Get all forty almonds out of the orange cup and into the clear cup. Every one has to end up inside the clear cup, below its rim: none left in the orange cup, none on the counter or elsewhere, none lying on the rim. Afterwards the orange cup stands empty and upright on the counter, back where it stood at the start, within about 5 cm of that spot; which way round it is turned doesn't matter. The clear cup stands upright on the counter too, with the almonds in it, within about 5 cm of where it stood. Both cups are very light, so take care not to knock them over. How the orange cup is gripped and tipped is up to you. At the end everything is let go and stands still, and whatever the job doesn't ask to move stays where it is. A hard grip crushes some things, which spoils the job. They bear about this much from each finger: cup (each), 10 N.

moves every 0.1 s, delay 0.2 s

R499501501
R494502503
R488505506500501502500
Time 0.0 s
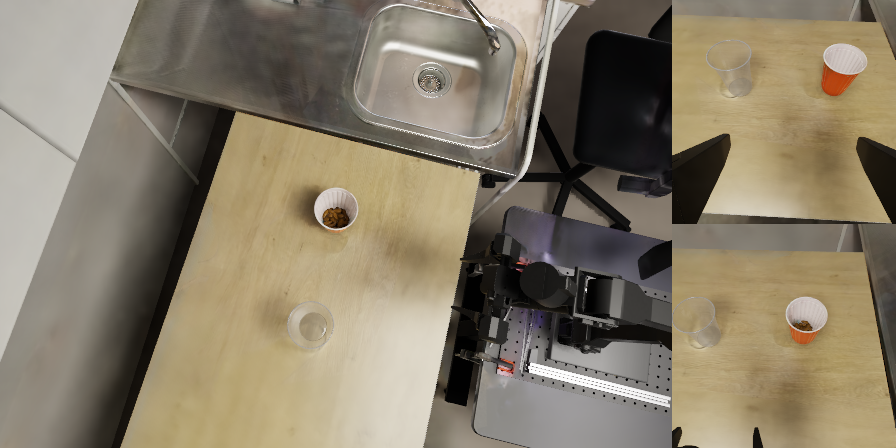C576 R557728280427566517524501597086

R482507508501501503500
R478510511501502504500
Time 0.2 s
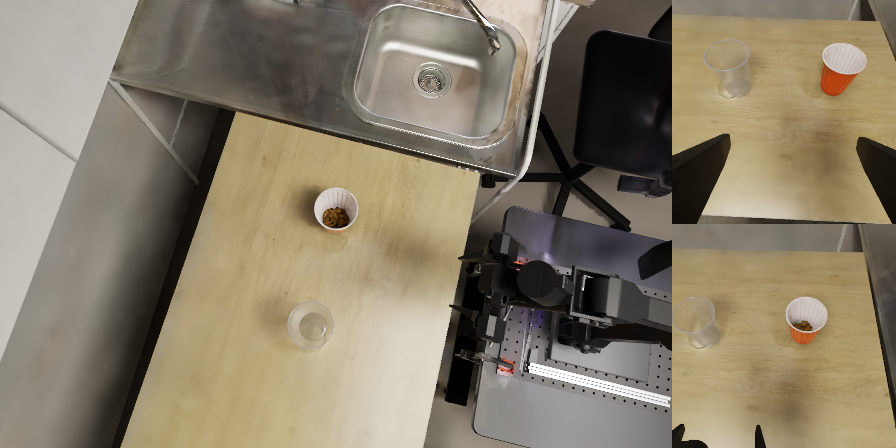C576 R555729281427566518524501597086

R474513514501502504500
R471515516501502505500
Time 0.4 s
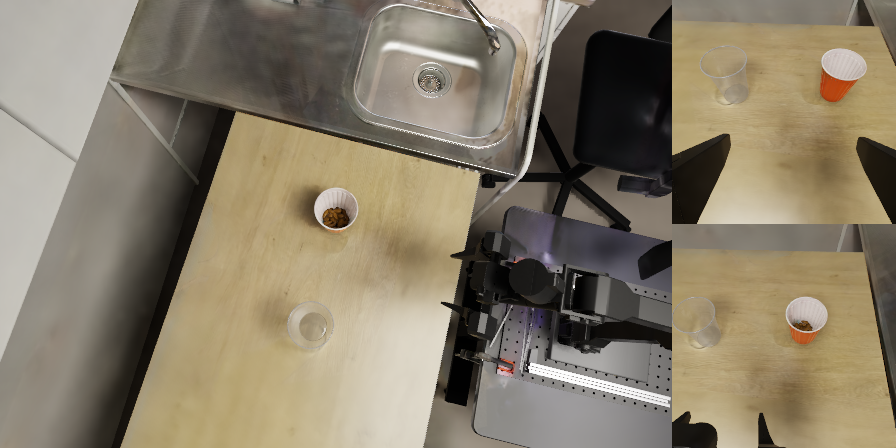C576 R552731283425564519525501597086

R469517517502502505500
R468520519502503506500
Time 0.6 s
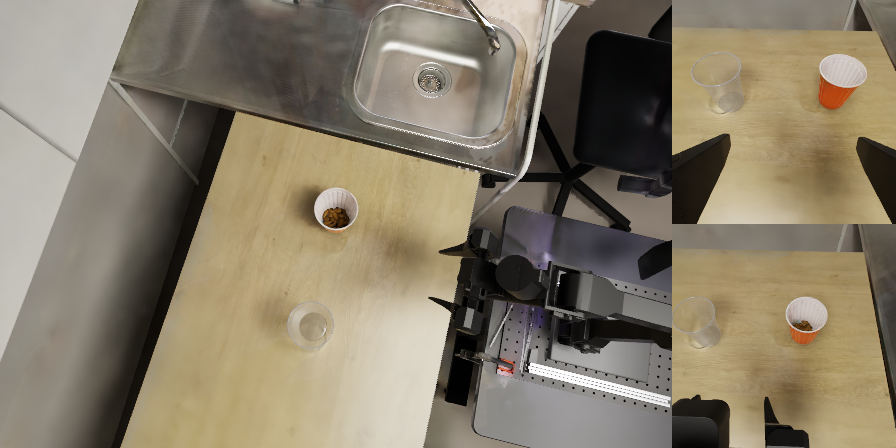C576 R546734286424561520526501596086

R469522521502503506500
R471524522502503507500
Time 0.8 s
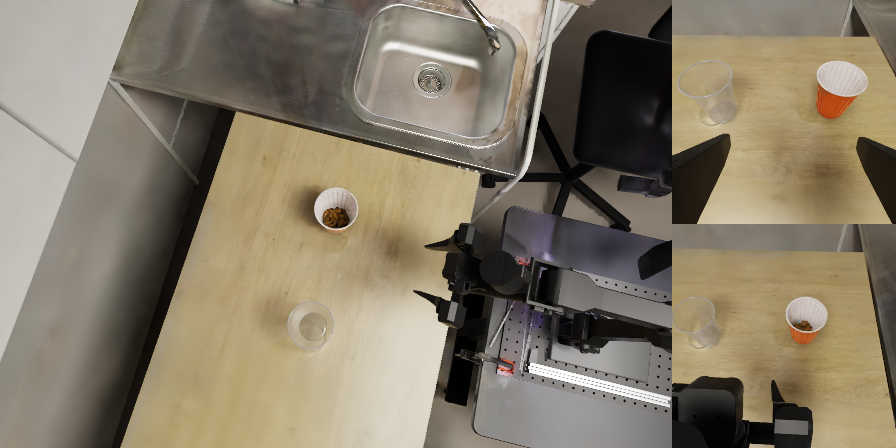C576 R540738289422558522528501596086

R473526523502503507500
R475527523502503507500
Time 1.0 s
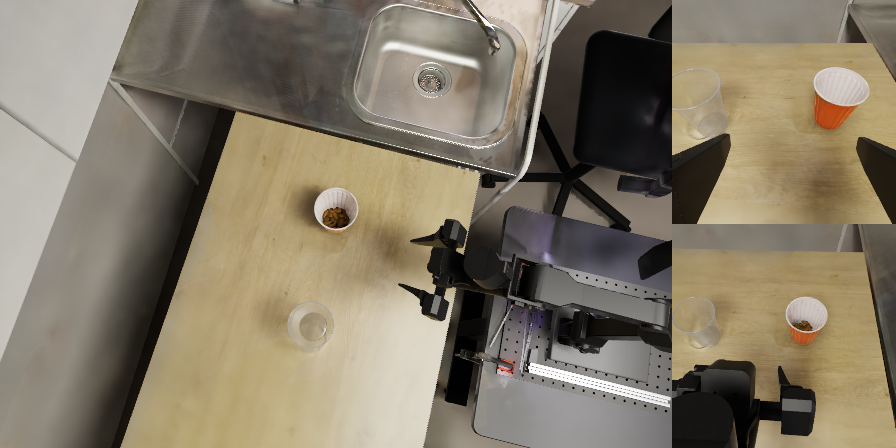C576 R534743293420554524530501595086

R477528522502503507500
R481528521502503507500
